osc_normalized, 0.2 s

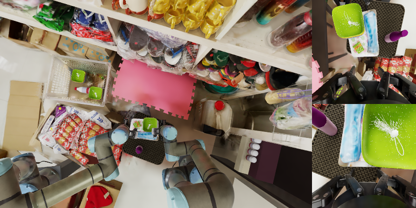R 259 -302 371, 0 9 -100, 100 -7 0, 75. L 295 -56 483, 5 5 -100, -95 31 -3, 74. Camera 366 -223 1629, 6 -4 -100, -8 -100 4

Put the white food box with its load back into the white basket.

[0.000, 0.000, 0.000, 0.000, 0.000, 0.000, -0.71, 0.013, 0.000, -0.011, 0.006, 0.027, 0.053, -0.74]
